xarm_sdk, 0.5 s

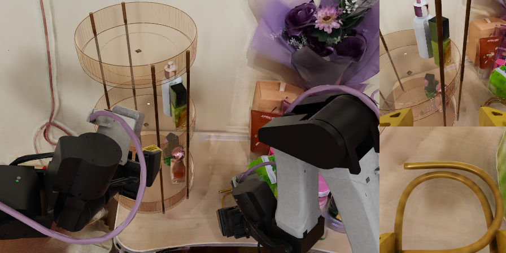R 279 -118 55, 72 21 -66, 30 -95 2, 69. L 210 83 336, 89 -34 -30, -36 -93 -1, 47. Camera -225 -15 806, 72 2 -69, 3 -100 0
right.set_servo_cartesian([278.8, -118.2, 55.4, 178.2, -48.4, 18.8])
right.set_gripper_position(619)
left.set_servo_cartesian([210.3, 83.3, 335.7, -177.6, -72.5, -23.3])
left.set_gripper_position(422)

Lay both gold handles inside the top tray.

right.set_servo_cartesian([279.8, -115.2, 69.2, 178.7, -49.7, 17.8])
right.set_gripper_position(558)
left.set_servo_cartesian([211.5, 86.6, 348.4, -178.8, -74.5, -21.0])
left.set_gripper_position(433)
